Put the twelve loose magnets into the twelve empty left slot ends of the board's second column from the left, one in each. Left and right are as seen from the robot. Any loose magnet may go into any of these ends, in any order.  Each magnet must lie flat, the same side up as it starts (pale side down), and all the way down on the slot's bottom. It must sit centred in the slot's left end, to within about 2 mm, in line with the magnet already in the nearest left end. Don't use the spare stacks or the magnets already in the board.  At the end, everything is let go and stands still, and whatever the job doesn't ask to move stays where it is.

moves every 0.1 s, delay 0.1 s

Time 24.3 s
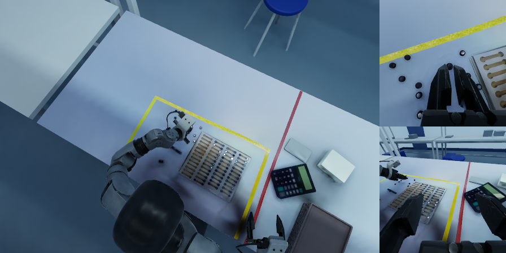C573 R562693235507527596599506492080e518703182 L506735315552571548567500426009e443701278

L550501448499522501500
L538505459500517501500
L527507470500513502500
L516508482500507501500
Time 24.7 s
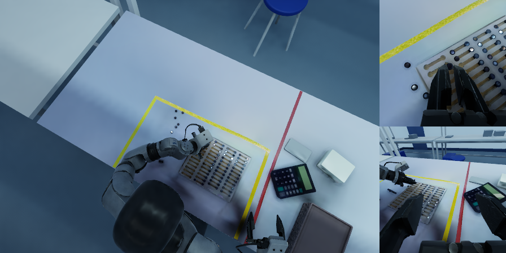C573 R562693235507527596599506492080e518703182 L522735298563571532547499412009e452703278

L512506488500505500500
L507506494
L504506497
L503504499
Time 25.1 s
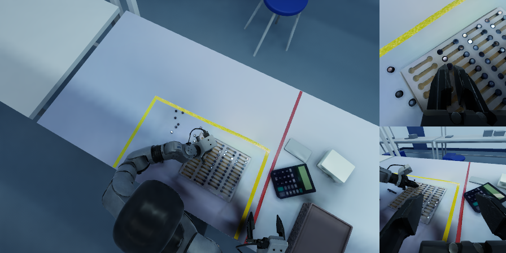C573 R562693235507527596599506492080e518703182 L525738295564571529543499409009e454703278

L503504498
L502504498
L502504498
L502503498
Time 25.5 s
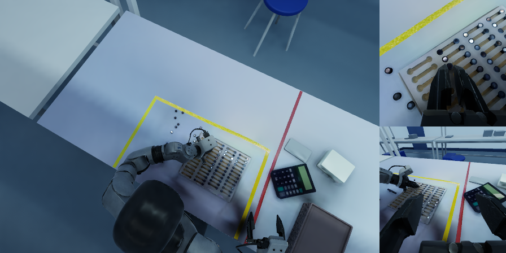C573 R562693235507527596599506492080e518703182 L525739295564571530542500409009e454703277

L502502498
L502501498
L502500498
L502500498
L501500498
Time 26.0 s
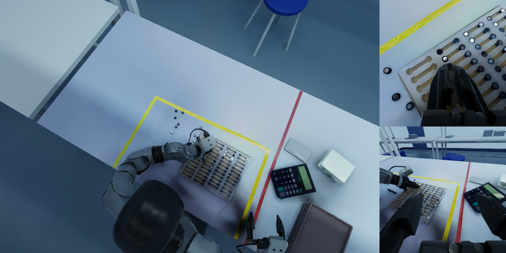C573 R562693235507527596599506492080e518703182 L525740295564571529542500409009e454703277

L501500498
hold
hold
L500500499500500500513
L500500499500500500513
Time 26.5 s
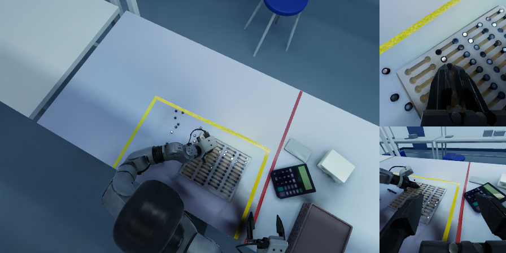C573 R562693235507527596599506492080e518703182 L525740294564571529542499409011e454703277

L500500499500500500508
hold
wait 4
L500496500
L500492500
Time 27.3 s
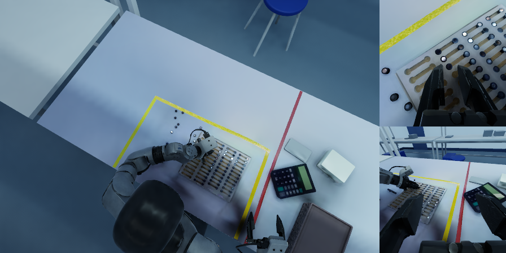C573 R562693235507527596599506492080e518703182 L525739294564571529542500409021e454703277

L497487508500497500500
L493483516499494500500
L487486530499490500500
L480492540500487500500
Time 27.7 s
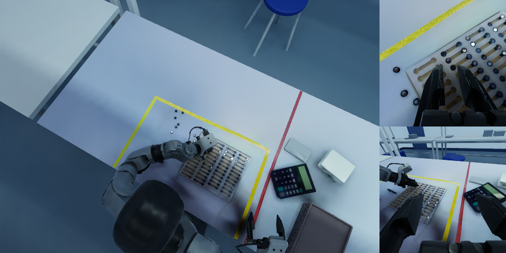C573 R562693235507527596599506492080e518703182 L524736297562571532546500411021e454702278

L478499544500486499500
L479503544500486499500
L483505537500488499500
L486505531501490500500
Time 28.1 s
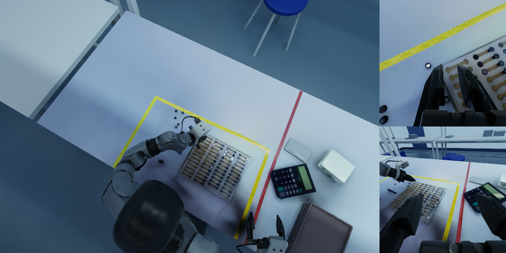C573 R562693235507527596599506492080e518703182 L517736310557572540559499419021e451701280

L491502523501494499500
L494502517501497499500
L496501512
L497501509
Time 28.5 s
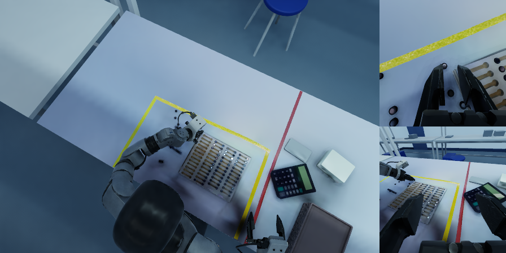C573 R562693235507527596599506492080e518703182 L514738316555572543564497423021e451700281

L498501506
L498500506
L498500505
L498500504
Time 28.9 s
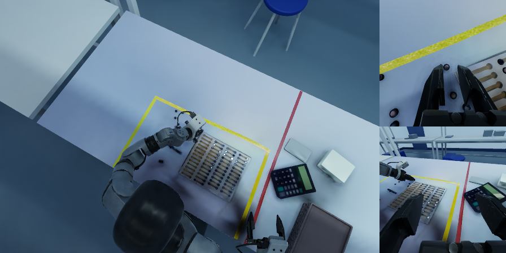C573 R562693235507527596599506492080e518703182 L514739316555572543564498423021e450700281

L498499504
L498499504
L498499504
L498499504
L499499503
L499499502
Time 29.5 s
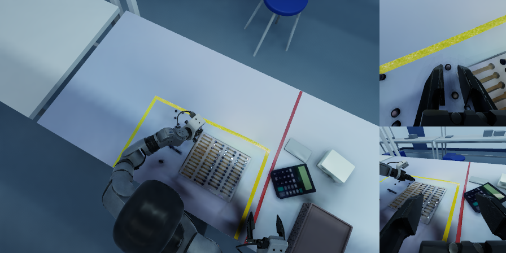C573 R562693235507527596599506492080e518703182 L514739317555571544564498423021e450700281

hold
hold
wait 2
L501500500501500500479
L501502500501500500478
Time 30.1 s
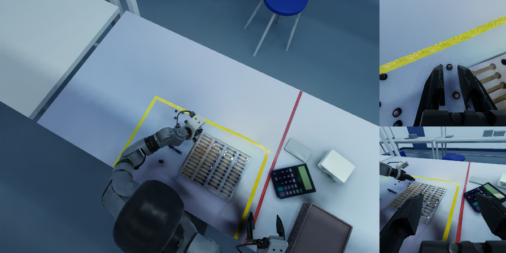C573 R562693235507527596599506492080e518703182 L513739317554571544564498423015e450700281

L501503500500500500492
L501504499
L501505498
L502504498
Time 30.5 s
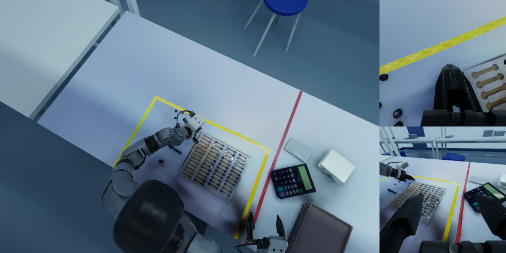C573 R562693235507527596599506492080e518703182 L513740318554571545565499424000e450700281

L502504498
L501504498
L501503498
L500503498
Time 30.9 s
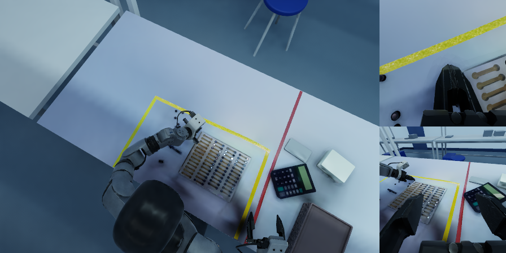C573 R562693235507527596599506492080e518703182 L514740318554571545565499424000e451700281

L499503498
L498502499
L496502501
L494502501
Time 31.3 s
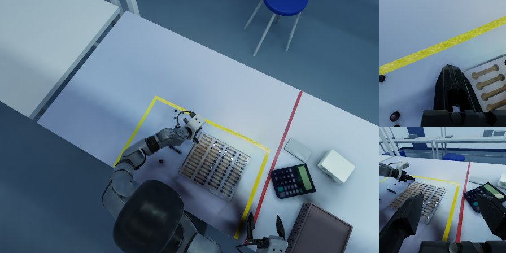C573 R562693235507527596599506492080e518703182 L514740318555571545564499423000e450700281

L494502502
L494502502
L494502501
L495502501
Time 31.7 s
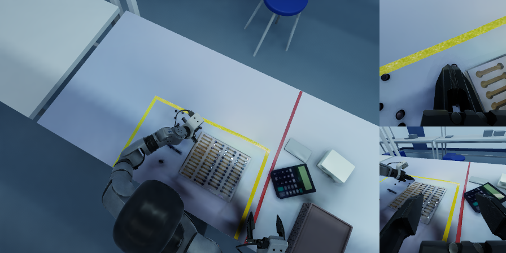C573 R562693235507527596599506492080e518703182 L512740319554571545564499423000e449700281

L496501500
L498499500
L499497499
L500497498
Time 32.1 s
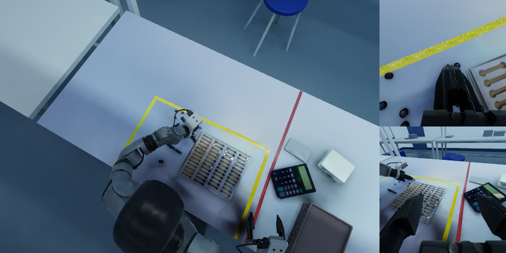C573 R562693235507527596599506492080e518703182 L511740320554571545564499423000e449700281

L502497497500500500522
L504497496500500500522
L504497496499500500514
L503498497
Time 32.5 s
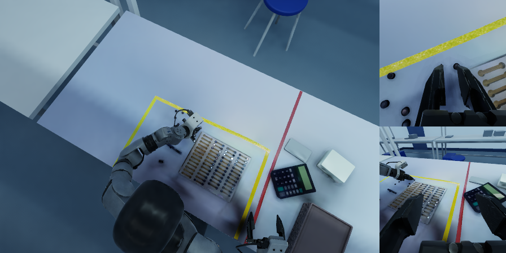C573 R562693235507527596599506492080e518703182 L511739319553571546564501424021e449700281

L502499498
L502500498
L502500498
L502500498
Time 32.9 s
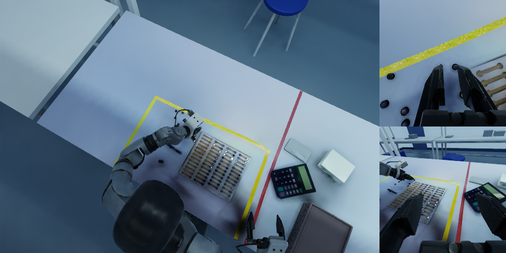C573 R562693235507527596599506492080e518703182 L512739319553571546564501423021e449699281

L501500498
hold
hold
hold
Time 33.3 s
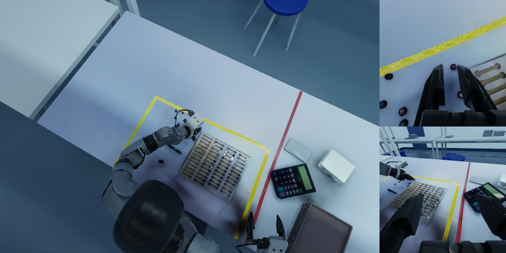C573 R562693235507527596599506492080e518703182 L512739319554571545564500423021e450699281

L503501497500500500479
L507502495500500500479
L506503496500500500492
L501504499
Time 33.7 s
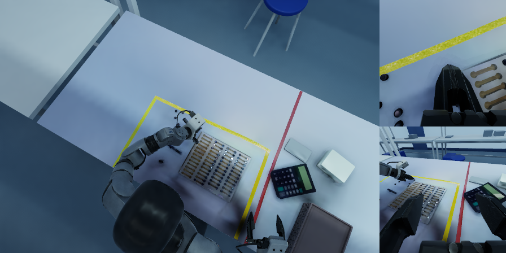C573 R562693235507527596599506492080e518703182 L514739317554571544564499423000e450700281

L499503501
L500503500
L499504500
L499505500
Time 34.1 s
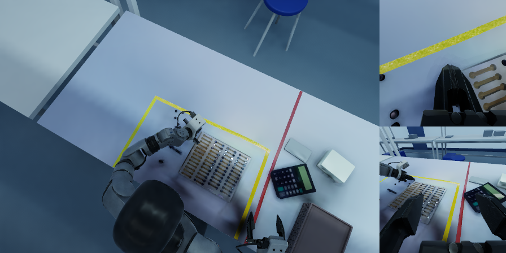C573 R562693235507527596599506492080e518703182 L514740317554571544565499424000e451700281

L499504500
L498503500
L498503500
L497503501
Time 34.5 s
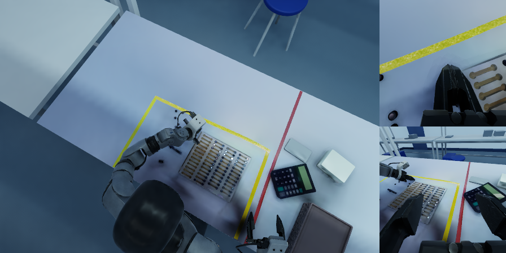C573 R562693235507527596599506492080e518703182 L514740317554571544565498424000e451700281

L495502502
L493502503
L492502504
L492502503
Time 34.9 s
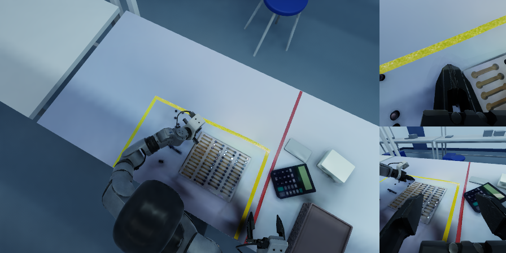C573 R562693235507527596599506492080e518703182 L513740318555571544564498424000e450700281

L493502503
L494502502
L495501502
L496500501
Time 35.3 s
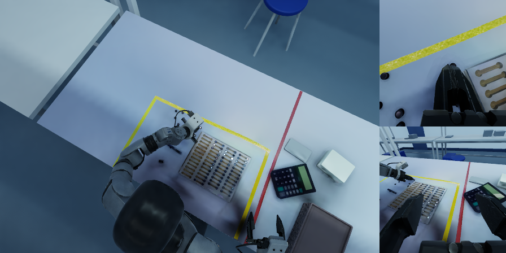C573 R562693235507527596599506492080e518703182 L512740319554571544564498423000e449700281

L497498500
L499497500
L501497499500500500522
L503496498500500500522
